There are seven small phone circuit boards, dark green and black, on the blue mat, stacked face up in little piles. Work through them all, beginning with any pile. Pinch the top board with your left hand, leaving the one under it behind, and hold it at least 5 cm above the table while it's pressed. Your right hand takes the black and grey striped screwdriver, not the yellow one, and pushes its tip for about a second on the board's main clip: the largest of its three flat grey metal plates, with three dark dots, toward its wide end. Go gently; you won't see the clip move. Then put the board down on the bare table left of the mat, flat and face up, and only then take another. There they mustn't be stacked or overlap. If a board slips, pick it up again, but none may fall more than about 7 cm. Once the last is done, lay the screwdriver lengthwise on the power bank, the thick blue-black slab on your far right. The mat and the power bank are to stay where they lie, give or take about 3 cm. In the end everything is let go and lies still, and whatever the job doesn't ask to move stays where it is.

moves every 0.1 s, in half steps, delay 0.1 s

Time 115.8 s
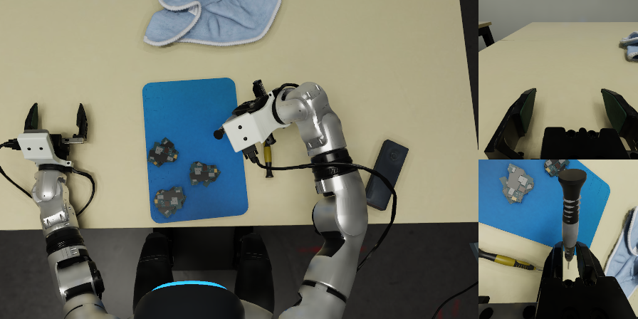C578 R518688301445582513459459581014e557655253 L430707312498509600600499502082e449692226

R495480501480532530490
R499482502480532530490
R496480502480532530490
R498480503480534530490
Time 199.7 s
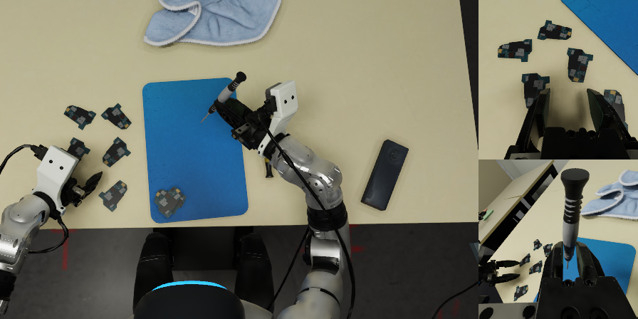C578 R509674305432528567571547552014e559678240 L450708280539568562585499448047e423663209

L580474465505510496500
L580480465505510496500
L580486461504510498500
L580488461502510497500
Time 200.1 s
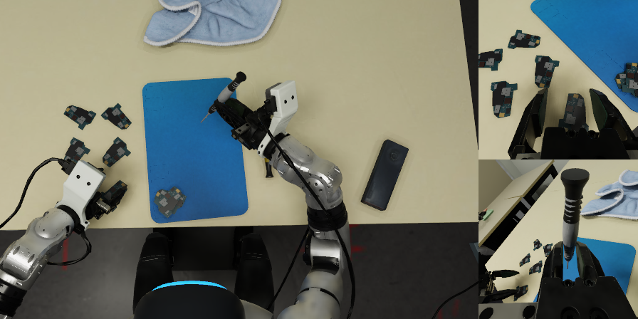C578 R509674305432528567571547552014e559678240 L462706274542567561583500444052e423662207

L581498454500512496505
L577502454500510496505
L571506457499510497500
L554504466499508497500
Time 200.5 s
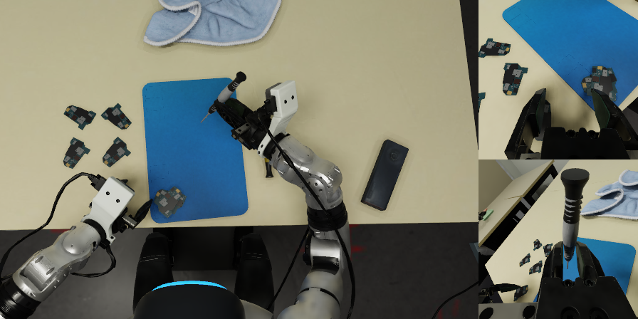C578 R509674305432528567571547552014e559678240 L473705269545566560580500440056e423665207

L545510470498506496500
L537512473498504496500
L533510479
L526508483
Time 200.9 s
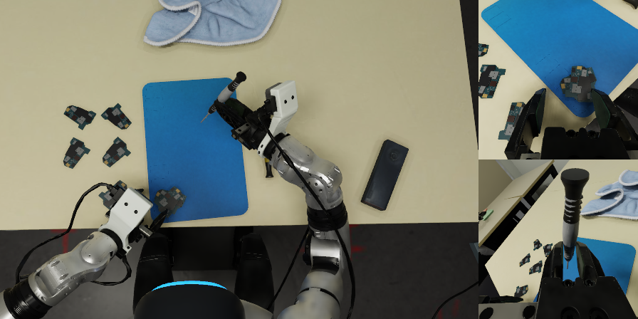C578 R509674305432528567571547552014e559678240 L481707264547566559578500438056e425670208

L524506486
L523504488
L518508489
L514510492e501500503
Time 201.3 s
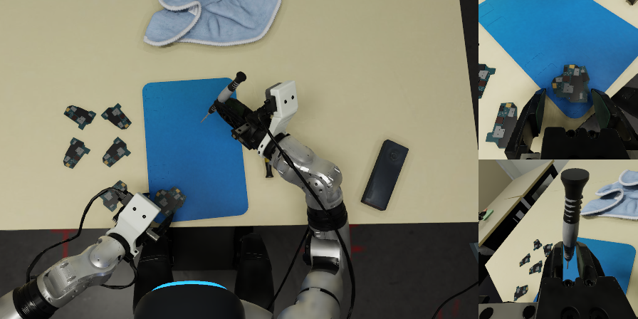C578 R509674305432528567571547552014e559678240 L483709262547566558578500438056e426673209

L510510494e499496502
L508504498
L508500498
L508496498
